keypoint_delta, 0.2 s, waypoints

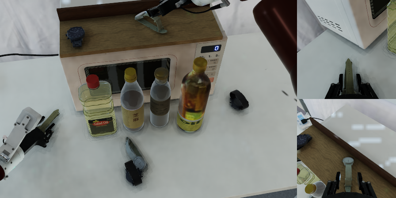R 23 480 634, -54 66 51, 68 -1 73, 39. L -305 805 512, 30 42 86, 82 35 -45, 30. Camera 833, 0 80 60, 100 0 0

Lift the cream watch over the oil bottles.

R500499500497501497503501503 L500500500476489514524510487
